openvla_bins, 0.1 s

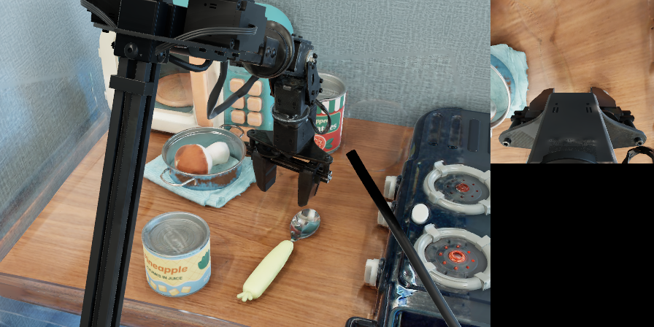R 46 23 798, 0 79 61, 85 32 -42, 43. Camera 536, 0 -80 -60

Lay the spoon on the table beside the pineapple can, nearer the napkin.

128 128 127 128 128 128 200
